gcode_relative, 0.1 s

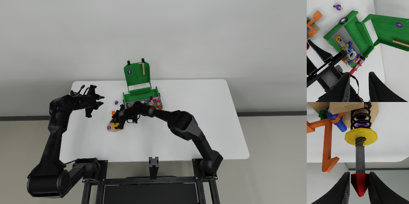R 259 212 119, -2 77 -64, -100 -1 2, 21. L 278 239 317, 54 -34 -77, 74 -24 63, 19. Camera -126 -9 991, 50 -1 -87, -2 -100 1

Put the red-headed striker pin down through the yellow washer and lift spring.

T1 G91 G1 X0.3 Y-0.1 Z0.2 A0.1 B-0.1 C-0.1 S0.0
T2 G91 G1 X0.0 Y0.0 Z0.0 A0.0 B0.0 C0.0 S19.2
